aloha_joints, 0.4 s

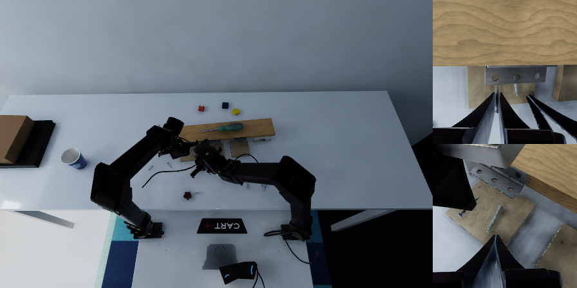R joints 55 108 59 13 8 7, 294 102 21, 55 59 -59, 72 -69 -1, 1. L joints -23 91 63 -45 10 -33, 302 154 38, 19 -24 -95, 15 -95 27, 4. Camera -145 6 933, 49 1 -87, 1 -100 -1
[-0.404, 1.595, 1.101, -0.794, 0.175, -0.568, 0.05, 0.968, 1.893, 1.034, 0.232, 0.148, 0.115, 0.01]

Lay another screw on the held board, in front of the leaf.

[-0.400, 1.626, 1.089, -0.747, 0.199, -0.543, 0.01, 0.968, 1.893, 1.034, 0.232, 0.148, 0.115, 0.02]
